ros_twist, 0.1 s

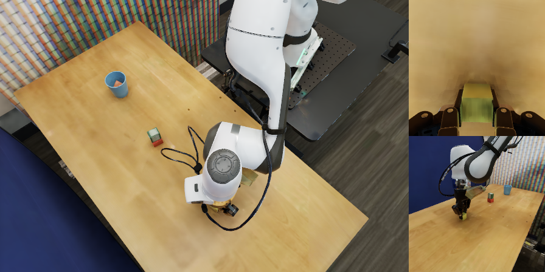R 598 247 19, 0 -1 -100, 14 -99 1, 31. Camera 763 373 892, -30 -34 -89, -74 67 0

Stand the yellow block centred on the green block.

twist: {linear: {x: 0.004, y: -0.039, z: 0.026}, angular: {x: 0.00, y: 0.00, z: 0.00}}
gripper: {position: 0.000}
